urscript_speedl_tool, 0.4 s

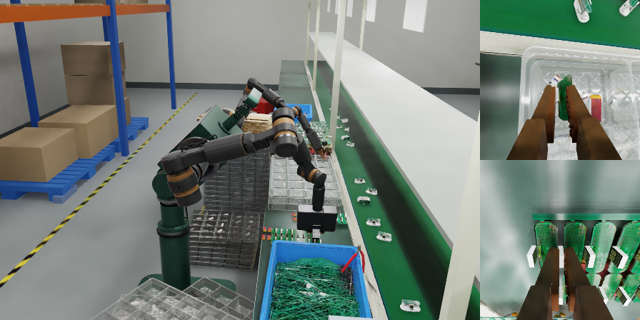R 284 839 1424, 3 98 21, -99 1 11, 3. L 433 753 2115, 49 85 -20, -8 -18 -98, 8. Base. Camera 865, 0 34 94, 100 0 0

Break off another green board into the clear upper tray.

speedl(in_tool([0.000, 0.000, 0.000, 0.00, 0.00, 0.00]), a=5) # right
rq_move(255) # right
speedl(in_tool([0.064, 0.062, -0.121, -0.04, -0.02, 0.08]), a=5) # left
rq_move(232) # left
set_base([0.000, 0.000, 0.000])
